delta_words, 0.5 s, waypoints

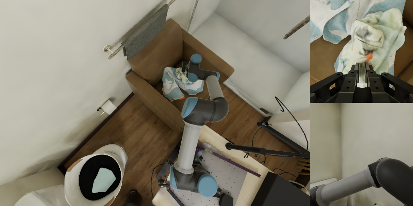R 299 1233 547, 0 100 0, 12 0 99, 10. Camera 1102, 0 98 22, 100 0 0

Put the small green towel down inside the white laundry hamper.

R left 110 up 131 near 48 ccw 6 close 10
